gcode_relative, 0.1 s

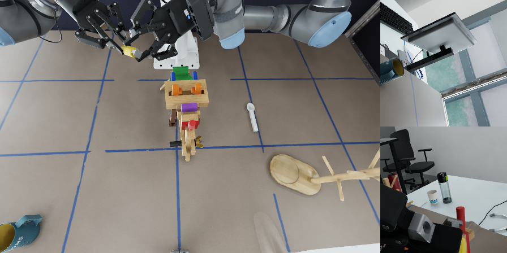R 441 -132 409, 62 69 -38, 68 -71 -18, 22. L 470 -97 421, 50 -82 -28, -19 -42 89, 42. Camera 807 5 703, -41 7 -91, 6 100 5

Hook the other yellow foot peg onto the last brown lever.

T1 G91 G1 X0.0 Y0.0 Z0.0 A0.0 B0.0 C0.0 S0.0
T2 G91 G1 X1.1 Y-0.5 Z0.1 A0.0 B0.0 C0.0 S37.9
